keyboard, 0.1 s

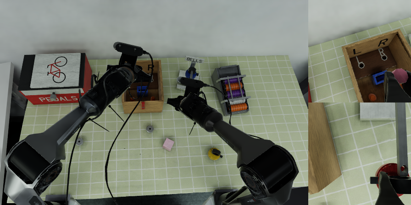R 153 796 358, 10 90 42, 98 0 -22, 30. L -39 679 433, 18 75 64, 96 1 -27, 15. Camera 909, 4 91 42, 100 -4 0

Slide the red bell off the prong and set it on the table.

R> a1 s4 x11 L> x15
